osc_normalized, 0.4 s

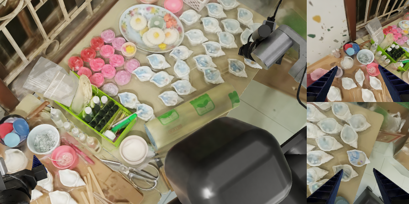R 359 -523 99, 30 -30 -90, -75 -66 -3, 74. L 432 320 255, 77 -22 -60, -25 -97 3, 103. Camera 49 120 1302, 29 -19 -94, -56 -83 0

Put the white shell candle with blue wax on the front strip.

[-0.003, 0.011, 0.008, -0.001, -0.002, 0.002, -0.44, 0.000, 0.000, 0.000, 0.000, 0.000, 0.000, -1.00]
